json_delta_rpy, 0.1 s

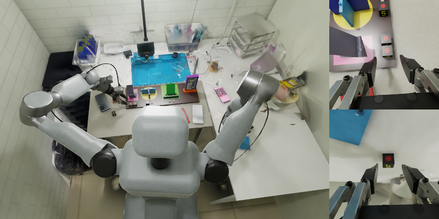R 344 -544 40, 31 -64 -70, 90 43 0, 46. L 479 260 73, 8 -48 -87, -99 -15 0, 41. Camera -187 -14 1140, 50 1 -87, 4 -100 1

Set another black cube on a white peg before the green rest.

{"right": {"position": {"x": 2.6, "y": -2.7, "z": -2.7}, "rotation": {"roll": -0.1, "pitch": 0.0, "yaw": 0.1}, "grip": 0.42}, "left": {"grip": 0.42}}
